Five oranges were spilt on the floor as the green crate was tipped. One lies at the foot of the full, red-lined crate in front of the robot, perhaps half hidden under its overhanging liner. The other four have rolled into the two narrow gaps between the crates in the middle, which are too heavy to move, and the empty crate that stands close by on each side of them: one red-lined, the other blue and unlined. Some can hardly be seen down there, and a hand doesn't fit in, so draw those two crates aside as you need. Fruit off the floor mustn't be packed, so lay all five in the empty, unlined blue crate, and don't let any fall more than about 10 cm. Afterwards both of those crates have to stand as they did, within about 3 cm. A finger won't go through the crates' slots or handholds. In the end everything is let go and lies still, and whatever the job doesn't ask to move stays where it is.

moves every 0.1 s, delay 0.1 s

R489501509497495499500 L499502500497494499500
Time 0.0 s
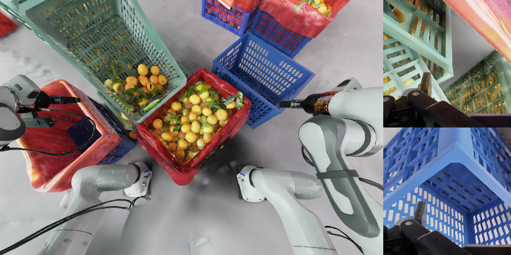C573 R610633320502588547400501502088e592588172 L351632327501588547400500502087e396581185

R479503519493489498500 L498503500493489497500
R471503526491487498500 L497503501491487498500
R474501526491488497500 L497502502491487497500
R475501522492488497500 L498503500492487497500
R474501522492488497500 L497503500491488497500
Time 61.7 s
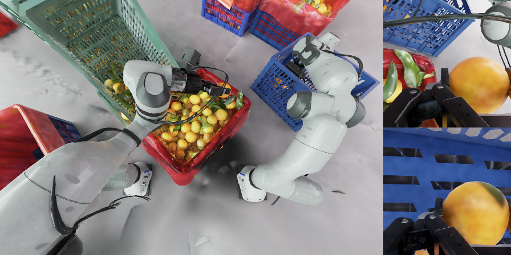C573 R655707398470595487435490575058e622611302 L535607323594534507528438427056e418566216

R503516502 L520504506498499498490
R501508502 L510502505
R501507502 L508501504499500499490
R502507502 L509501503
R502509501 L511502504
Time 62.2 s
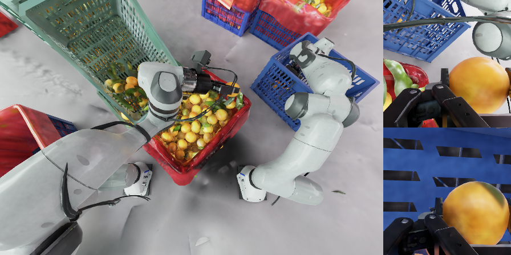C573 R656712398470595487435490575058e623615303 L542608324595532506526435429056e419564223

R502508501 L508502505499499499490
R501505502 L506501503
R501504502 L506502503
R501506502 L507501503
R501506502 L507502503499499500490
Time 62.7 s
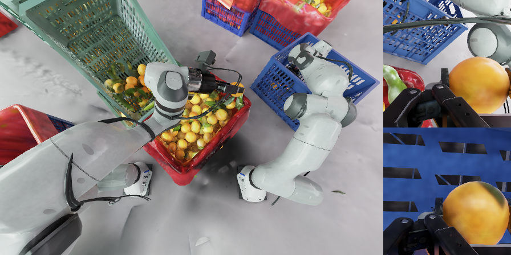C573 R656715398470595487435490575058e623617304 L546609325595530505525433430056e419563228

R501504501 L503501503
L500500503
L498500502
L499500502
L499500502
hold
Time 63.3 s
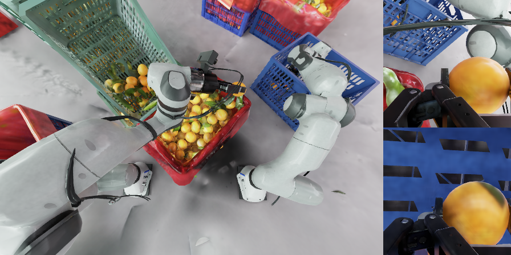C573 R657717398470595488435489575058e624618304 L548609326595530505525432431056e419563230

hold
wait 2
R500499500500500500518
R500498500500500500518
R500498500500500500518
R500498500500500500512
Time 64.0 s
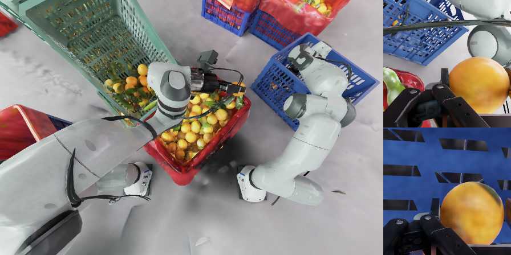C573 R657716398470595488435489575069e624617304 L547609326595531506526433431056e419563230

R499493499
R498487498
R495468495
R494454493
R493443491
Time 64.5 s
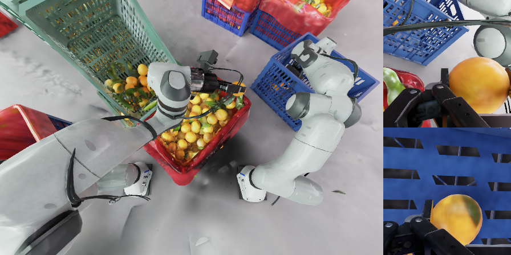C573 R656707398469595489435488575076e623612302 L547609326595531506526433431056e419563230

R494443491
R494447491
R494446492
R494444492
R494444492
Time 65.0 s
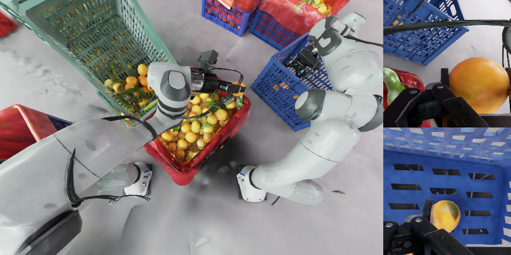C573 R652677394469595489435488575076e619598296 L547609326595531506526433431056e419563230

R494445493
R494445493
R492444492499500501500
R491445490
R483450485499500504500
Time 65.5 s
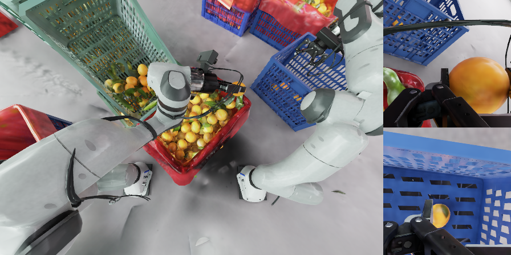C573 R648647390469594488435488575076e618591291 L547609326595531506526433431056e419563230

R475454480500500507500
R471467478500500508500
R473477479501501508500
R473489481500501508511
R473491481501500509511
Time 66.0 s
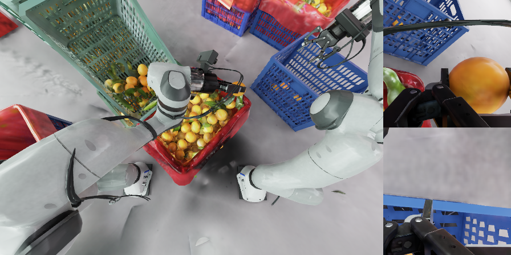C573 R636628380458590489437479575078e615582282 L547609326595531506526433431056e419563230

R473491480501500509508
R472491480501501508500
R472492480501501508500
R472493480501500509500
R473493480501500509500
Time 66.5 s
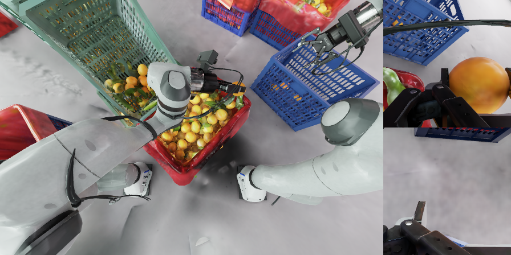C573 R621623370444582490441468574088e610572269 L547609326595531506526433431056e419563230

R473492480501500509500
R472491480501500509500
R472491480501501509500
R473492480501501508500
R473492481501500508500
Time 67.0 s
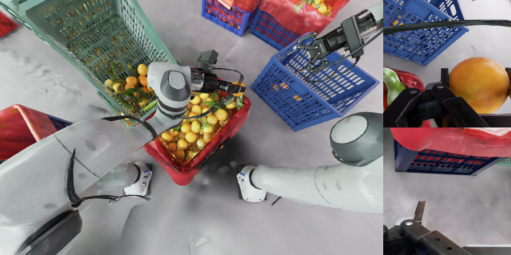C573 R607618360431572491447458574088e606566257 L547609326595531506526433431056e419563230

R472491481501500509500
R473492481501500509500
R473492479501500509500
R472490479501500509500
R472491480501500509500
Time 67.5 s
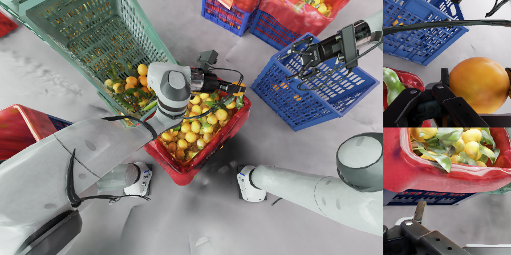C573 R593613349421560492454449572088e602563245 L547609326595531506526433431056e419563230

R473491480501500509500
R472491480501501509500
R472490480501501509500
R473491480501500508500
R472491481500500508500
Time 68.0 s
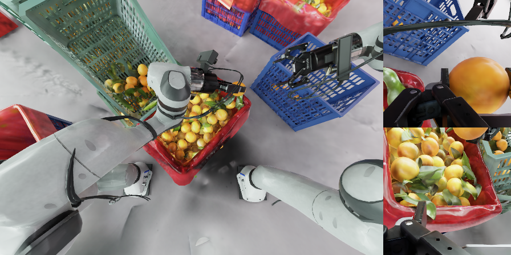C573 R578607338412547493463441571088e597561233 L547609326595531506526433431056e419563230

R472491481500500509500
R472492481501501509500
R470495483501501507500
R468498486501500506500
R466502491500500504500
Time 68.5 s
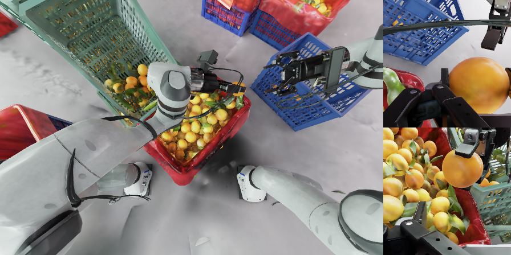C573 R564604329406534494472435570088e594562221 L547609326595531506526433431056e419563230

R467505494500501503500
R469507497
R473507498
R479506500
R484505500
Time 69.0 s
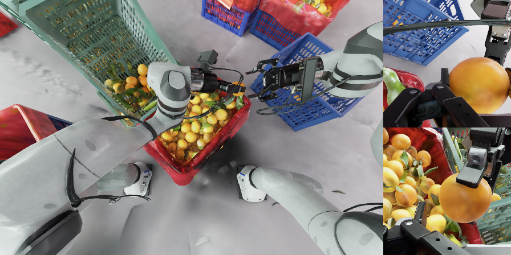C573 R548607326405531494474434570088e591563214 L547609326595531506526433431056e419563230

R487504500
R489502500
R491501501
R492501500
R493502500
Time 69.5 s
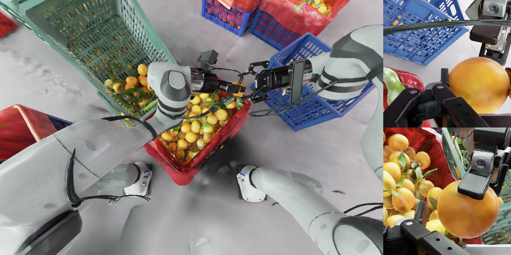C573 R542609326405531494474434570088e590563213 L547609326595531506526433431056e419563230

R493502500
R494501501
R496500501500500500460
R497500500500500500460
R498499500500500500460
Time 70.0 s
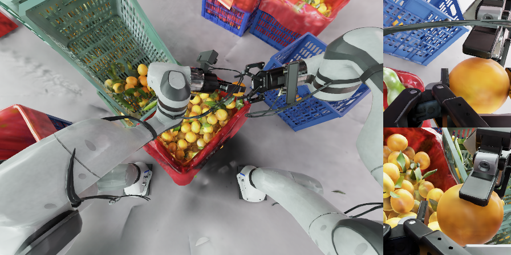C573 R539610326405531494474434570079e590563213 L547609326595531506526433431056e419563230

R499499500500500500460
R500499501500500501460
R499498501500500501460 L501501497
R499498501500500501460 L501501498
R499498501500500500460 L500501498
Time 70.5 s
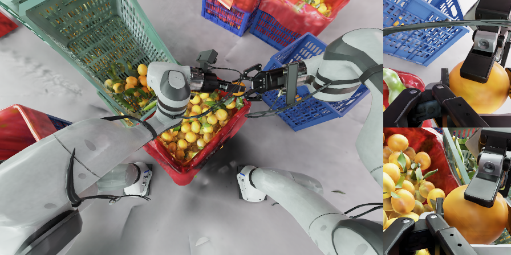C573 R539610325405531494474434570057e590563213 L547609327595531506526433431056e419563230

R499498501500500500460 L500501498
R499498501 L501501498
R499498501 L501501498
R499498501 L501502498
R499498501 L501502498
R499499501 L501502498
R499499501 L501502498
R499499501 L500501498500500500531
R499499501 L500501498500501500531
R499499501 L499501498500501500531
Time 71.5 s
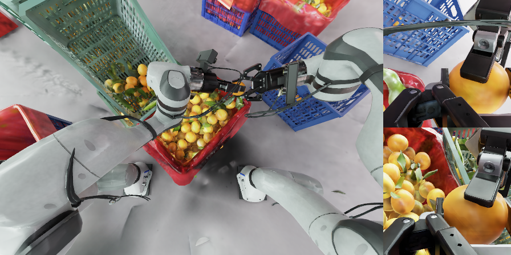C573 R539609325405531494474434570056e590563213 L547609326595530506526433431060e419563230

R501501501 L497500501500500500524
R506501499 L493498504501499500515
R509499499 L491497502501499500506
R516495500 L480494501
R520494500 L471491501
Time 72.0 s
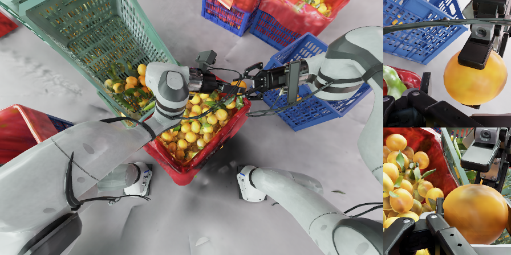C573 R541609326405531495475434570056e590563213 L545609325595531505526433430087e419564227

R525493501 L463489501
R526493501 L464489500
R527494502 L464490499501501501500
R528496502499499498490 L464490499502501502500
R529499503499499497490 L463492498504501504500
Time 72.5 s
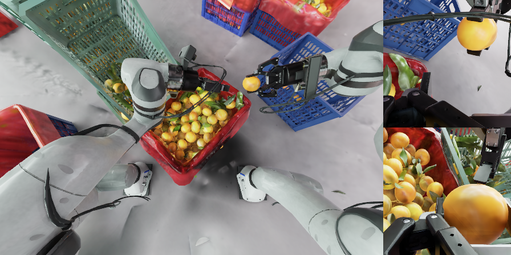C573 R553605327405531495474434571056e592563217 L529603325595531505525434429087e417566215

R528500505499500496490 L463492498505502505500
R527504507499500495490 L463492497506502506500
R526506507499500494490 L463493498506503506500
R526507508499499494490 L463494497507503506500
R526508509499499494490 L463494497507503506500
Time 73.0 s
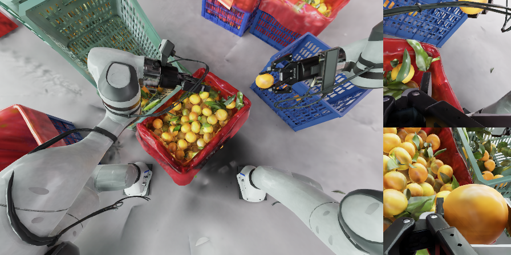C573 R567607331408539495469438572056e594562223 L511600322592539504528444422087e414568206

R527509509499500494490 L462493498507502507500
R526509509499500494490 L463493497507502507500
R526508508499500494490 L463493497507502507500
R526508508498500493490 L463493497507503506500
R526509509498500493490 L463493497507503506500
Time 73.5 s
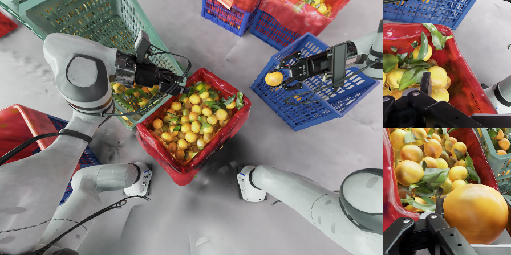C573 R581612337413550494463443573056e597561232 L492596320586550506530459414087e413572199

R526508508499500493490 L463493498507503506500
R526508509499499494490 L463493498507502507500
R526508509499500494490 L463492497507502507500
R526509509498500494490 L463492496507503507500
R526509509499500493490 L464493497506503506500
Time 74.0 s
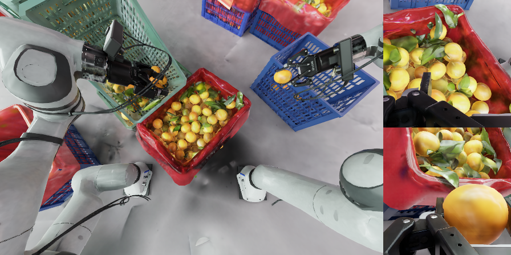C573 R593616342419558494458449575056e600562239 L476593318581558508529472408087e412574195

R526508509499500493490 L463494498506503506500
R526508509499500494490 L463495497507503506500
R526509509498500494490 L463495496506503506500
R527509509498500493490 L463496496506503506500
R526508509498500493490 L462497496506504507500
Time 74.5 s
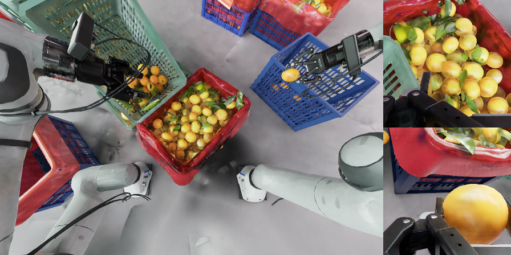C573 R606621348426567493453456576056e603563247 L458590316575566510525486404087e411575193

R526507509499500494490 L462498496506504507500
R526508509499500494490 L463498495505504506500
R527509509499500493490 L463499496505504505500
R526508509499500493490 L462500496505504506500
R526507509499500493490 L462501496505504506500
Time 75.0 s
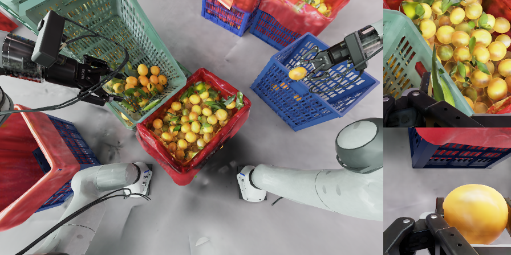C573 R618625353435575492448463577056e607565254 L440590313568573511519498402087e409575192

R527508509498500494490 L463502495505505506500
R527509509498500494490 L463503495504505506500
R527508509498500494490 L463503496504505506500
R526507508499500493490 L463503496504505506500
R526507509499500493490 L463505495503505505500
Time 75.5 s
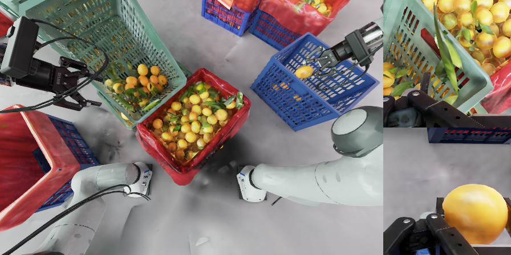C573 R631630358444582491445471578056e611569262 L422592310561579511509507401087e407575193

R526508509499500493490 L463506495503505505500
R527509509498500494490 L463506496503505505500
R527508509498500494490 L464506495503505506500
R527508508499500494490 L465507494502506506482
R526508508499500493490 L464509495502506505482
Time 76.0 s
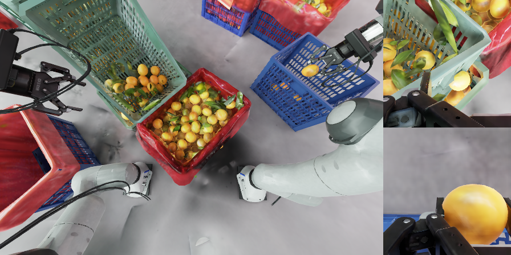C573 R644635364453588489443479579056e614573270 L404595307554584510499513401086e404574194

R525511508499500494490 L464510495502506505486
R524513508498500494490 L464510495502506505500
R524516508499500495490 L465510493501506506500
R522517507499500495490 L465511494501506505500
R519519505499500496490 L465512495501506505500
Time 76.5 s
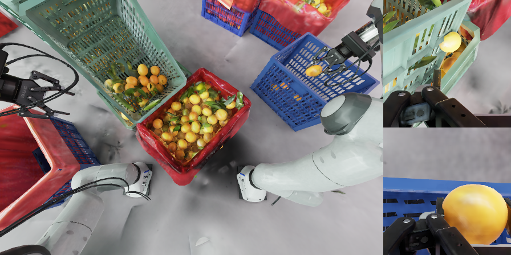C573 R656642369462592488441486580056e618578277 L387601304547588507486515402070e401573195

R517522505499500496490 L465512494501506505500
R514524504 L465512494501506505500
R513524503500500498490 L466512494501506505500
R511525501 L465512494501506505500
R509526501 L465513495501506505500
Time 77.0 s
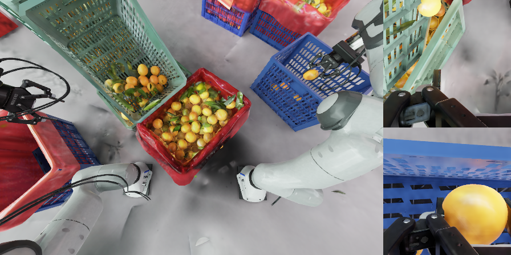C573 R663654372467593487441490580056e620582281 L370608300539592503473515405070e398572197

R507527500 L465513495501506505500
R506527501 L465513495501506505500
R505527501 L465512494501505505500
R505527501 L465512494501505505500
R505527500 L465513494501506506500
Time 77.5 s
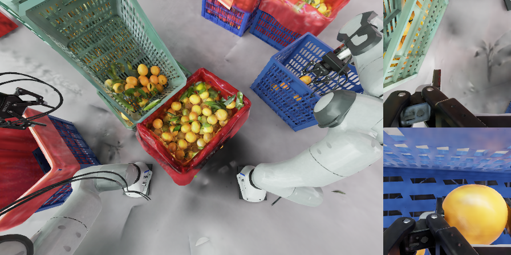C573 R666668373467594487441490580056e621585284 L353614297531595501462513408070e396571199

R505527500 L465513494501506506500
R505526501 L465513495501506505500
R505527501 L466513494501506505500
R505527501 L465513494501506505500
R505527500 L465513494501506505500
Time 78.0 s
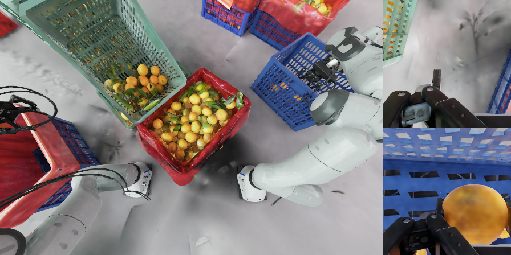C573 R668683373467594487441490580056e623589287 L337621294522597499451510414070e393570201

R505526501 L465513494501506505500
R505526501 L465513494501506505500
R505527501 L465512494501506505500
R505527501 L464513493501506505500
R505527501 L465513494501506506500
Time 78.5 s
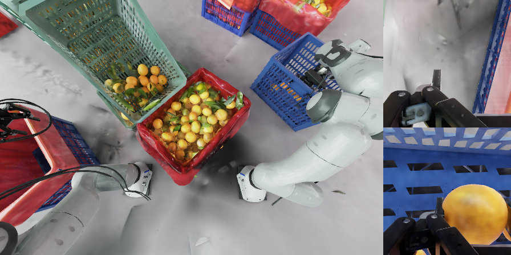C573 R670697374467594487441490580056e625595291 L320628291514599498440507420070e391569203

R505526501 L465513493501506505500
R505524501 L468512493501505505500
R505520501 L472510494501504504500
R504515501 L478507496501504504500
R503507501 L487505497
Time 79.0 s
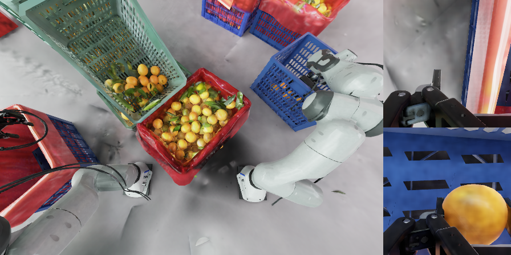C573 R672710375467594487441490580056e627601294 L305634288505600499432503427070e388569206

R502506501 L488504497500501501500
R502506500 L488504497500502501500
R502509500 L486504497500502502500
R502507500 L489503498
R502504500 L491503497500501502500
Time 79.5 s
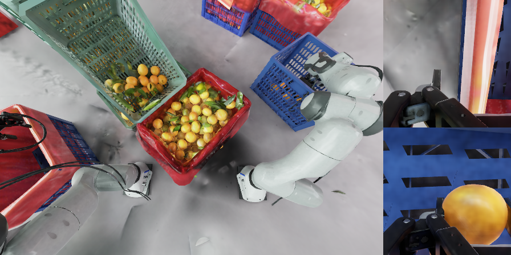C573 R673714375467594487441490580056e628603295 L300636287503600499429501429070e387569207

R502504500 L490503497
R502505500 L491502497501501502500
R502506500 L490503497
R502503500 L493502498
L496501498
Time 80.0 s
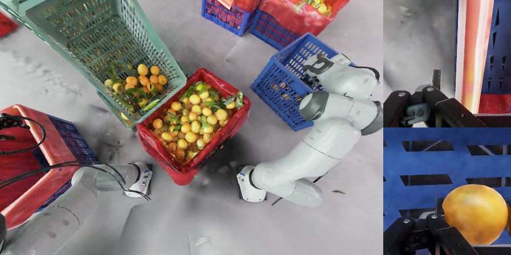C573 R673717375467594487441490580056e628605296 L297637287501600500428501430070e387569207

R501498499 L498500499
L498500498
L498500499
hold
hold
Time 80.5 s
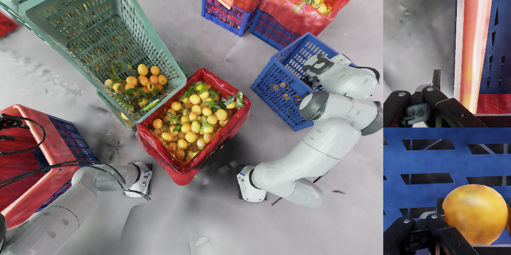C573 R673717375467594487441490580056e629605296 L296638286500600500428500430070e387569207

hold
hold
hold
R501500500500500499518
R501499500500500499518
R501499500500500499518
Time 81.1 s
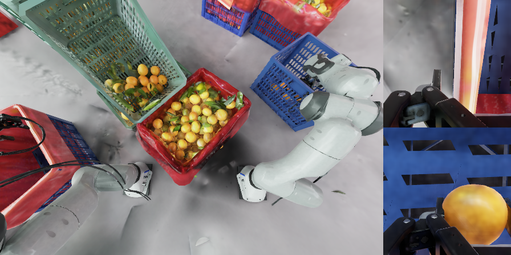C573 R673716375467594487441490580059e629605296 L296638286500600500428500430070e387568207

R500498500499500500511
R499493500
R499487500
R499468499
R497453497
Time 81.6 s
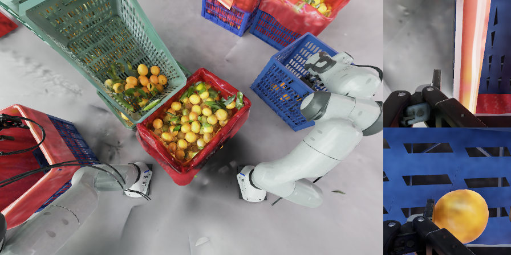C573 R673712375467594487441491580073e628603295 L296638286500600500428500430070e387568207

R496442497
R496442497
R497445497
R498444497
R497443497
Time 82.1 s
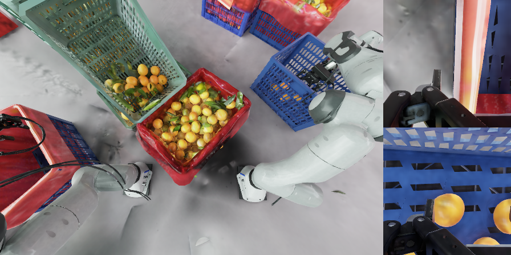C573 R671683374467594487441490580073e625592288 L296638286500600500428500430070e387568207

R497443498
R497444498
R497443497
R492446491499502502500
R487448486498504504500
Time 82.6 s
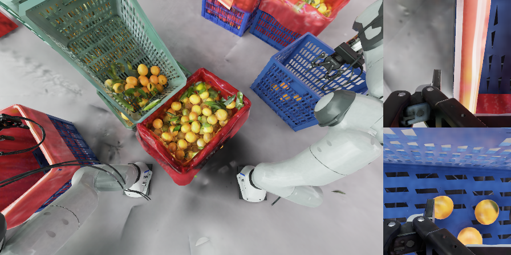C573 R669653372467594487441491580073e623586284 L296638286500600500428500430070e387568207

R480466481497506508500
R477483478497507509500
R476501477497508510514
R475505476497508509514
R476508476497508509511
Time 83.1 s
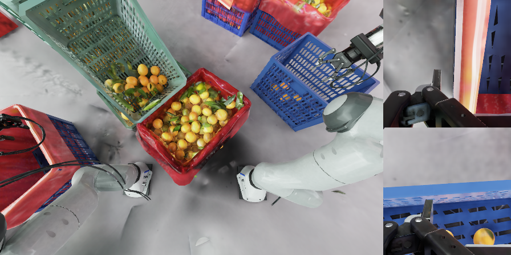C573 R659641361453587486452488587081e621579276 L296638286500600500428500430070e387568207

R476511477497508509500
R476513478497508510500
R476511478497508509500
R477511477497508509500
R477511477497508509500
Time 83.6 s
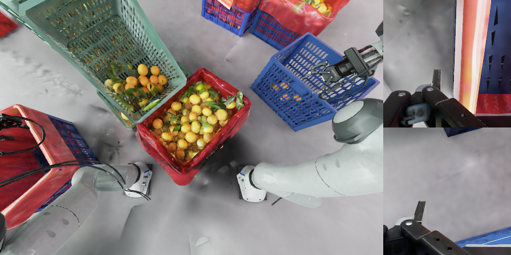C573 R646646349437577488467488594087e617572267 L296638286500600500428500430070e387568207

R477511477497508509500
R477511478497508509500
R476511478497508509500
R477511477497508509500
R477511478497508509500
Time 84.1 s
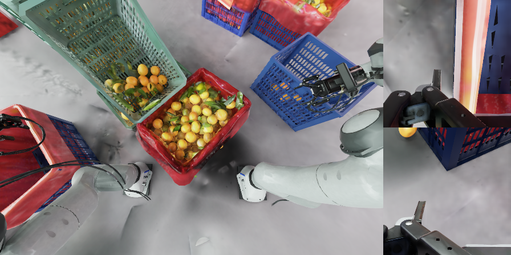C573 R634652337424564492482491598087e613567257 L296638286500600500428500430070e387568207

R477510478497509509500
R477511478497509509500
R477511477497508509500
R477512479497507509500
R477512480497507508500
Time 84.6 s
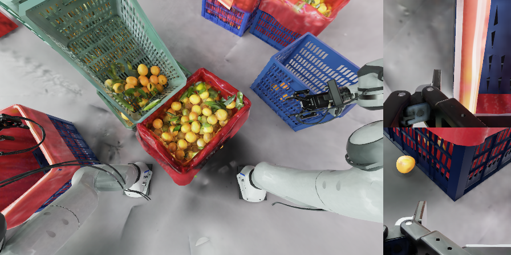C573 R622657324413550499497496600087e610564249 L296638286500600500428500430070e387568207

R477513481497507507500
R476513480498507506500
R476514482498506506500
R475515482498506506500
R476516484499505505500
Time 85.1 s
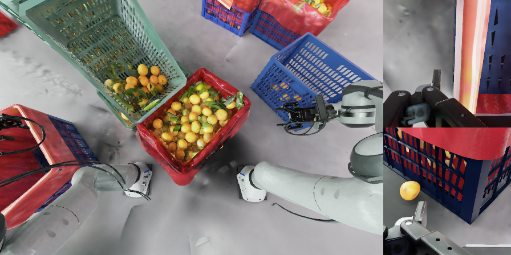C573 R609664313408539506508502600087e608563243 L296638286500600500428500430070e387568207

R475516484499504504500
R475516485499504503500
R475517487499503502500
R474518488500503502500
R474518489
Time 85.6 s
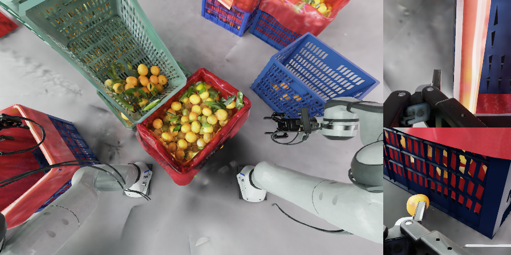C573 R596673305406532511513505599087e606562239 L296638286500600500428500430070e387568207

R474520489
R474520490
R473520492
R474521493
R474522494501500498500
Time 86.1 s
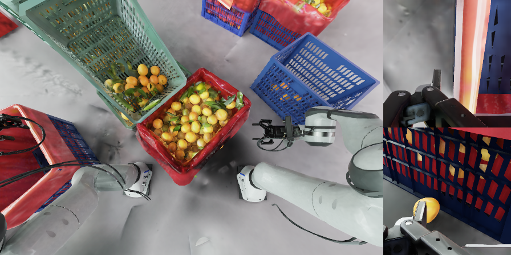C573 R583683299406532512514505599087e604562239 L296638286500600500428500430070e387568207

R474523494501499498500
R474523495501498497500
R474523495501498497500
R474523496501499497500
R473522495501499498500
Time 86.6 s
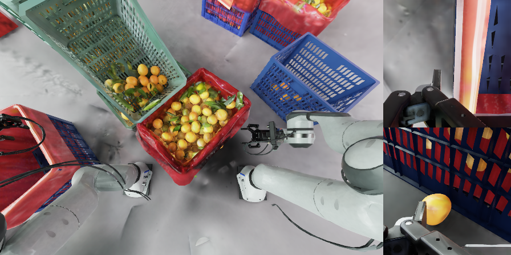C573 R569694295407535509511504599087e603562244 L296638286500600500428500430070e387568207

R476521496502499498500
R480518498501499498500
R485515499501499498500
R492508500
R493507500
